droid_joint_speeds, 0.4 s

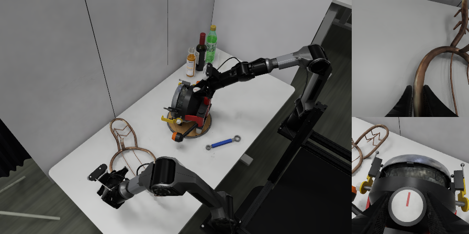R joints 39 96 -68 -21 17 24, 388 -18 224, 66 44 -60, 54 -84 -3, 42. L joints 35 124 -70 -76 45 99, 439 451 47, 64 -36 -68, -16 -93 34, 13. Camera -79 637 1054, 41 -46 -79, -74 -67 0

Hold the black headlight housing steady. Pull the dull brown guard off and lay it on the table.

[0.38, 0.18, -0.23, -1.07, 0.68, 1.58, 0.75, 0.00, 0.00, 0.00, -0.01, -0.01, -0.01, 1.00]
